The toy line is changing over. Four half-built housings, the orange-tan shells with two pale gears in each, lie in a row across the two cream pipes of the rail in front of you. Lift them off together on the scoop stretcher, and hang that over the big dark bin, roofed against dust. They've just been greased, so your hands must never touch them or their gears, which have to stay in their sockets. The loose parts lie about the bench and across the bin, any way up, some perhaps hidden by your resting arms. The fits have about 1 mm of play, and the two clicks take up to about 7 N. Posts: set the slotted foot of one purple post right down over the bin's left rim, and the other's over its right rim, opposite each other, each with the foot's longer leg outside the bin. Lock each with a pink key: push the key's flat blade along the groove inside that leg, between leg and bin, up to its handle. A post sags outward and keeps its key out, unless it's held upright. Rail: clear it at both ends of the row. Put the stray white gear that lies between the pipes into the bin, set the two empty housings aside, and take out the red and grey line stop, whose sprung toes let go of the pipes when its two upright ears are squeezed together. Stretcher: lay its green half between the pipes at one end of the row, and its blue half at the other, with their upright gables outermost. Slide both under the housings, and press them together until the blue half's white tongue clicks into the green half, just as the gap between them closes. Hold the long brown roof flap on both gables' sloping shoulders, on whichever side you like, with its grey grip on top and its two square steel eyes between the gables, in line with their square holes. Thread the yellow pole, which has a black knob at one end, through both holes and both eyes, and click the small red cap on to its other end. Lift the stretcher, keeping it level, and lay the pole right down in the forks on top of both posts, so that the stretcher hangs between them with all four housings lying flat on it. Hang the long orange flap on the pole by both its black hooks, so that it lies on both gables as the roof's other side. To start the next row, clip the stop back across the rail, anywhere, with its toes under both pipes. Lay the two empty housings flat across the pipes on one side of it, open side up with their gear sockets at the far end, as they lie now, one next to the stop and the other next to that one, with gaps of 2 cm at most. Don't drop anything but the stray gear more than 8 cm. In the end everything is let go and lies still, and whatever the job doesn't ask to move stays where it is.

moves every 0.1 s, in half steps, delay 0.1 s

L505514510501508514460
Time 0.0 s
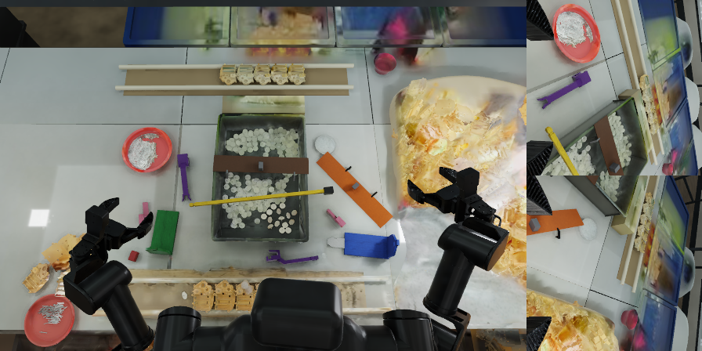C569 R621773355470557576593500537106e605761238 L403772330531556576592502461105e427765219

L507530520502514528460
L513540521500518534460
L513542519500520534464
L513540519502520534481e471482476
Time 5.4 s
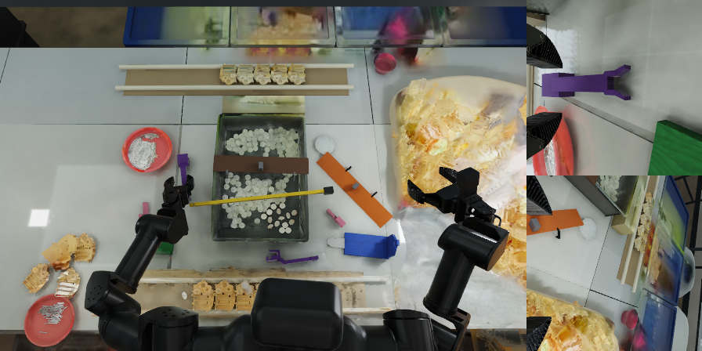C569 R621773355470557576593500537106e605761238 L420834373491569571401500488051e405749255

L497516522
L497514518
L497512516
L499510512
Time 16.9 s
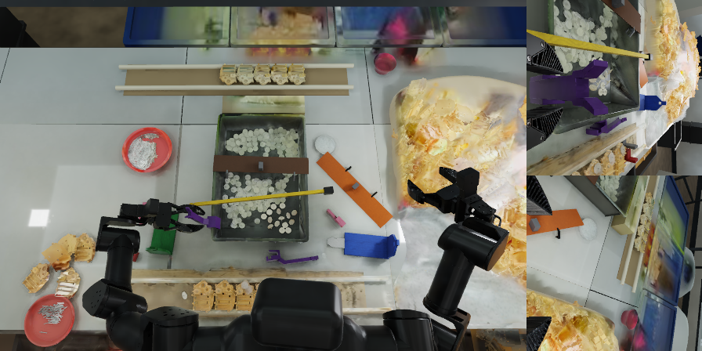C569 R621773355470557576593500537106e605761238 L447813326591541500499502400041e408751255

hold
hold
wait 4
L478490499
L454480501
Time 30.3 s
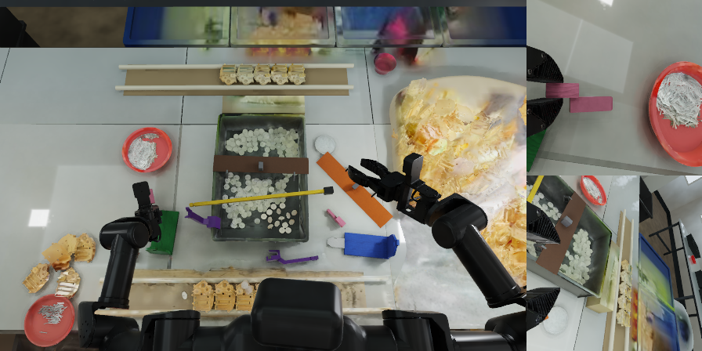C569 R567767360441547566581530551050e638724241 L393833341473586543595517527017e403751239

R444498503500492504500 L533494474500508496490e504506468
R432498504500490504500 L542492464502510496490e504506456
R420498502502488506500 L558496455502512494490
R448498503502492504500 L534498468500506496490
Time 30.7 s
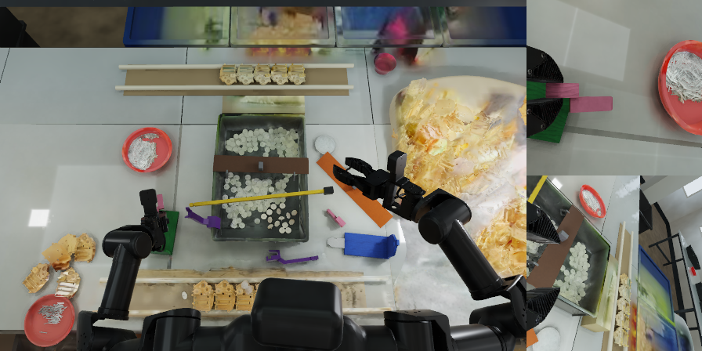C569 R555768360436545563577532556050e633731246 L402831335479587545597513520017e403751232

R448498499500492504500 L532496470500506496490
R436496499502490504500 L538492462502506496490
R420496498502486506500 L549496451502508494490
R448496499500490504500 L530498466500506498490
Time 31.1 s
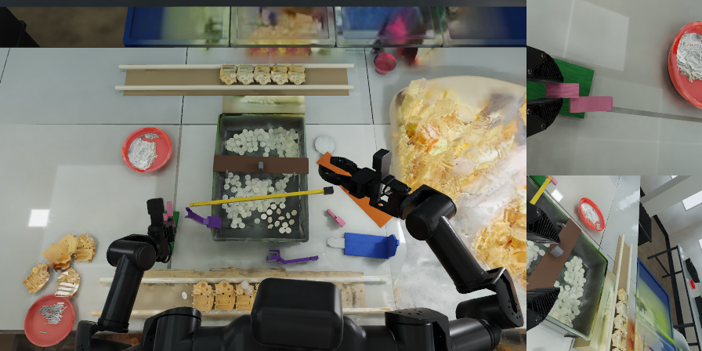C569 R543767360431542559572534561050e629737250 L410831328484587547598510515017e403750225

R450494499502492502500 L532498466500506498490
R436494497502490502500 L540494458502506496490
R419494492502486504500 L547496447500508496490
R448494495502490502500 L530498464
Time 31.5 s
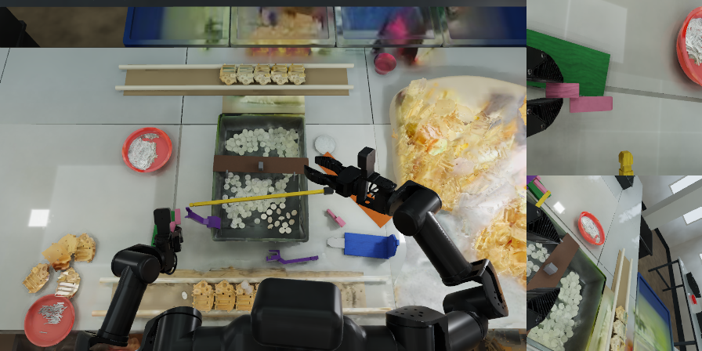C569 R532766360426540554567534566050e624741255 L418830320489587548599507511017e403749217

R448492493502490502500 L530496466502504498490e510498465
R435492491502488502500 L536494458502506496490
R421490488504484502500 L549498445500508494490
R450494493502490500500 L528498466
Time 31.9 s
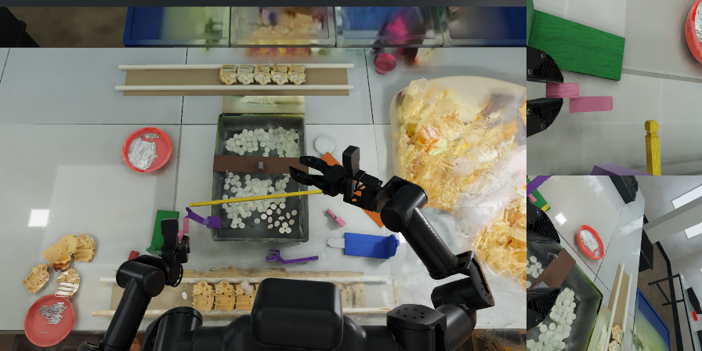C569 R520765359422538549561534571050e619744260 L425829312493587549600505506017e404747210

R447492491502490500500 L530498464500504498490
R437492487504488500500 L538494456502504498490
R421488482504484502500 L547496443500506496490
R449492489502490502500 L532500460
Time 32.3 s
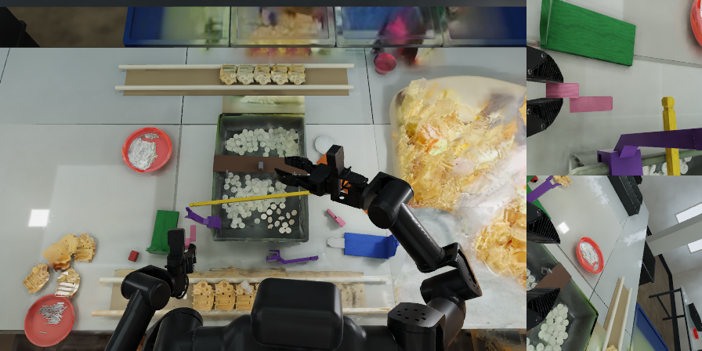C569 R508764357418537544556532577050e613746265 L432828304496587550600503503017e405745204

R449494487504490500500 L530500466500504498490e512494471
R439496483506486498500 L536496464500504498490
R422492474504482500500 L548498453500504494490
R451494485502488500500 L528498468
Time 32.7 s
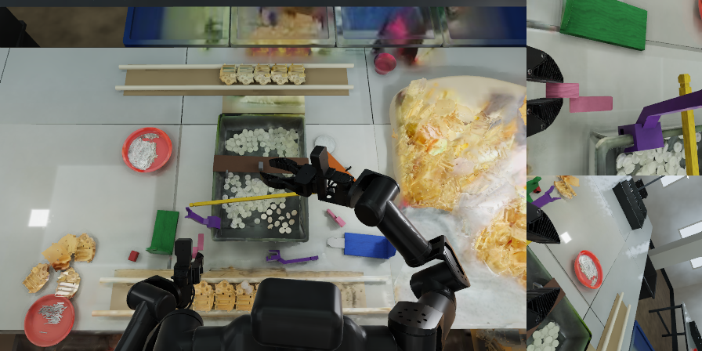C569 R497763354415536538549530582050e608748270 L439828297499587550600502500017e407743198

R451496483504488498500 L526500491
R441500479506486496500 L527498515500502500490
R424498468506480498500 L535498524
R451500479504488498500 L523498517
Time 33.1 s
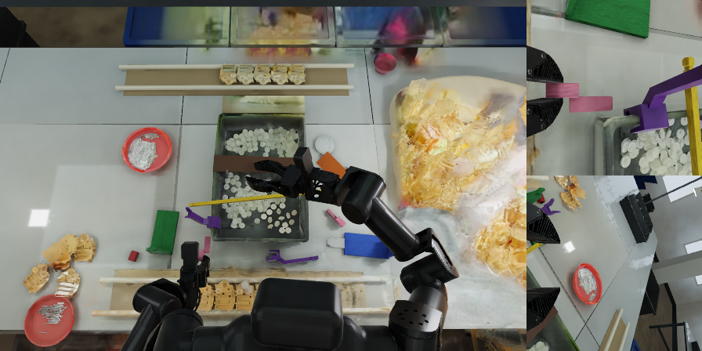C569 R486762350412536531541527587050e602748274 L444828296500587550600501499017e408744197

R455504478506488498500 L510500505
R444510471508484496500
R428512462508480496500
R453506475506486498500
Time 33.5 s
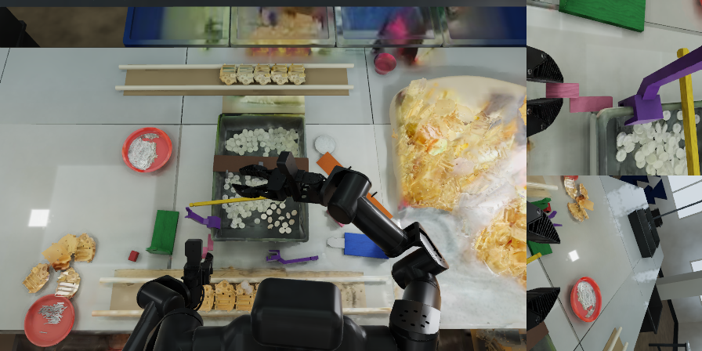C569 R475763345410537524533522592050e596748278 L447828298501587550600500498017e409746199

R459514474506486496500
R452528471508484494500
R438532457510480493500
R460522472506488496500
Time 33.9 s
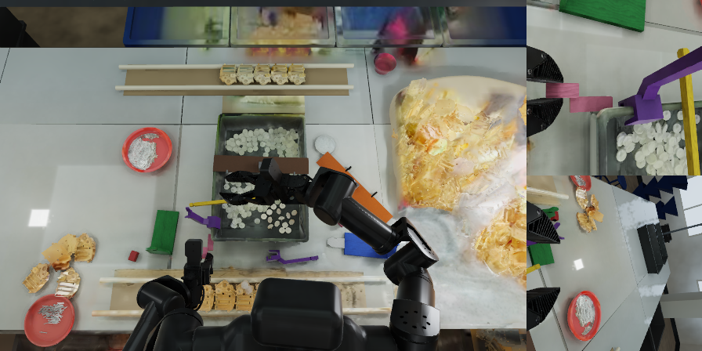C569 R466767340409539516524516596050e591748281 L447828298501587550600500498017e409746199

R469528474506488494500
R464544472508486492500
R454554460510482491500
R470536472506488496500
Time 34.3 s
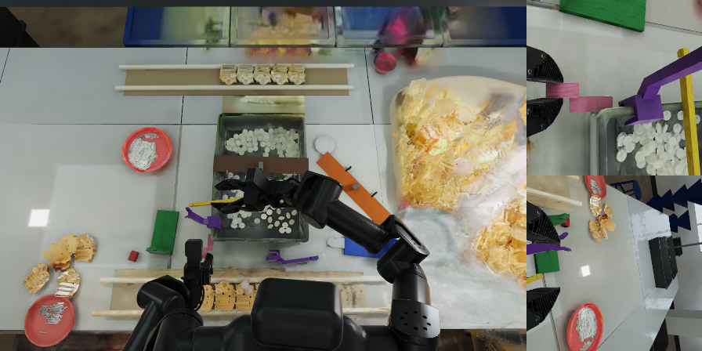C569 R458774335410542510515510598050e587748283 L447828298501587550600500499017e409746199

R479538477504490496500
R481544481506490494500
R479548475506488494500
R481538481506490496500
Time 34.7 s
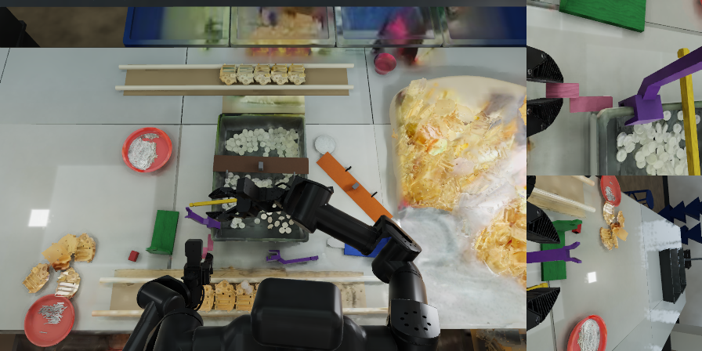C569 R454783330411545505508505600050e583749283 L447828298501587550600500499017e409746199

R489522489504496496500
R491518490502496498500e496492508
R491518490502496498500e497492510
R496522492504496496500
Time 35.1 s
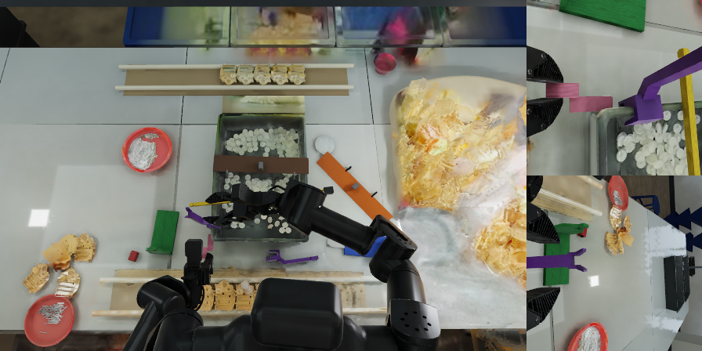C569 R451787328412547503505503600050e581749284 L447828298501587550600500499017e409746199

R496518492
R494512492502496498500
R494512492
R494510494
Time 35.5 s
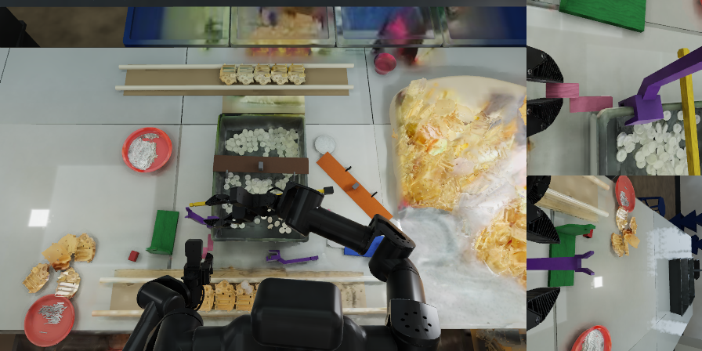C569 R451791327412548502503502600050e581749284 L447828298501587550600500499017e409746199

R496510494502498500500
R496510492502496498500
R496508492e498492508
R498502498
